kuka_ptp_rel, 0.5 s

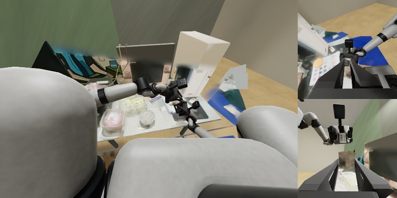R joints 6 36 -24 -87 75 -45 -95, 426 -117 206, 9 76 65, 98 -20 10, 41. L joints -44 42 -61 -126 26 24 -28, 405 -127 273, 6 -86 -51, -97 6 -22, 15. Torso joints 636. Base. Camera 62 58 620, 69 0 -72, 0 -100 0

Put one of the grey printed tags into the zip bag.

R: GRIP(36.1)
L: PTP_REL {A1 3.55, A2 -1.28, A3 0.00, A4 0.00, A5 0.32, A6 -1.66, A7 3.60}
L: GRIP(12.9)
